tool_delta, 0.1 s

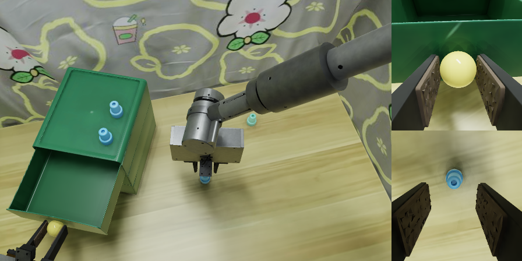R 24 804 322, 1 100 0, -100 1 5, 39. L -276 701 144, 21 42 88, 97 0 -24, 31. Camera 897, 0 89 46, 100 0 0

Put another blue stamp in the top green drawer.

R501495509500499500501 L500500500500500500489
